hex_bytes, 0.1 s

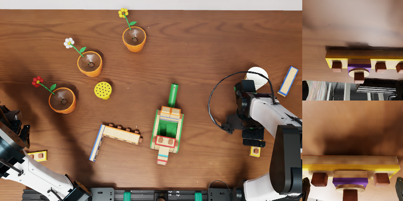R 374 868 197, 49 86 -12, 23 1 97, 90. L -454 837 140, 5 88 -47, 99 1 14, 90. Camera 901, 0 94 34, 100 0 0

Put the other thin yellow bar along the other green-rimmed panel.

8008008008008008000008017FD85080A8047F6000
